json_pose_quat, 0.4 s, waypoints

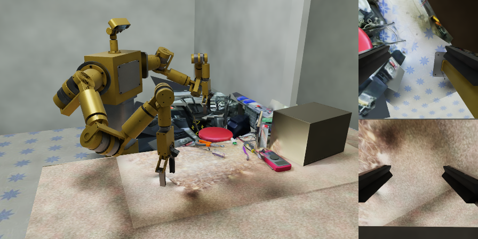R 442 -458 113, 3 1 -100, 1 -100 -1, 91. L 365 465 108, 5 3 -100, 1 -100 -3, 91. Camera 836 -1417 755, -32 88 -34, 94 34 0
{"right": {"position": [0.442, -0.458, 0.113], "rotation": [0.005, -1.000, -0.006, -0.017], "gripper": 0.091}, "left": {"position": [0.365, 0.465, 0.108], "rotation": [0.016, -1.000, -0.005, -0.026], "gripper": 0.091}}

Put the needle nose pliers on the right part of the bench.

{"right": {"position": [0.441, -0.460, 0.113], "rotation": [0.005, -1.000, -0.007, -0.016]}, "left": {"position": [0.440, 0.339, 0.085], "rotation": [0.061, -0.979, -0.034, -0.193]}}
